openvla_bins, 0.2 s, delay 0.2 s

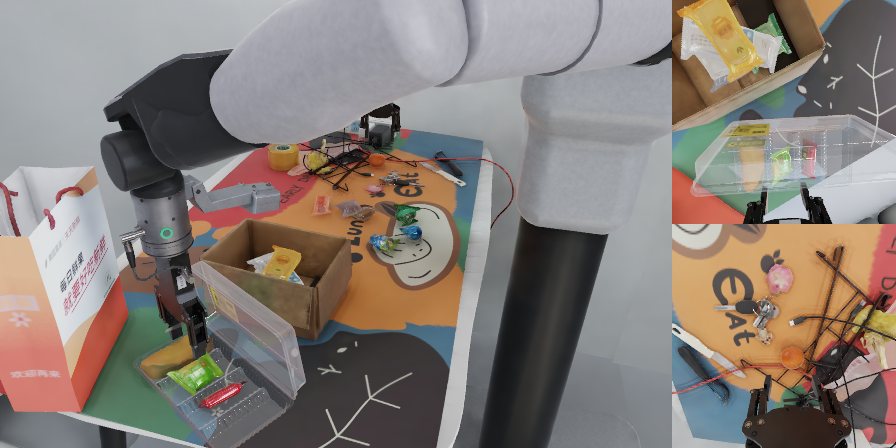R 106 -222 1344, 1 87 50, -96 -14 24, 55. L -192 145 710, 1 87 49, 68 36 -64, 45. Camera 570, 0 -87 -50

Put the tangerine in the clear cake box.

128 128 128 128 128 128 201 125 105 111 127 128 128 255
